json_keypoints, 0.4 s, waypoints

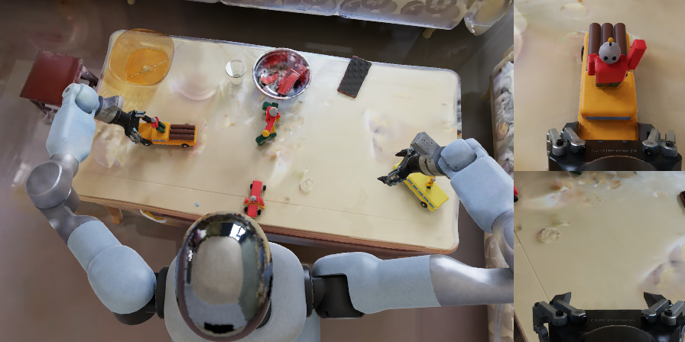R 360 -452 193, 26 27 -93, 76 -65 2, 97. L 563 326 20, -2 -53 -85, -100 6 -1, 75. Camera -12 -42 1298, 31 -1 -95, -2 -100 0
{"right": {"points": [329.4, -484.1, 304.5, 315.3, -414.2, 191.6, 404.7, -490.0, 194.4]}, "left": {"points": [565.7, 389.5, 121.6, 515.1, 328.6, 19.6, 610.4, 323.0, 20.3]}}

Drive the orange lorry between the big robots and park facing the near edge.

{"right": {"points": [297.1, -585.2, 302.5, 292.0, -510.9, 191.3, 373.6, -596.3, 193.3]}, "left": {"points": [500.6, 430.6, 119.5, 485.0, 353.9, 17.9, 567.9, 390.7, 17.9]}}
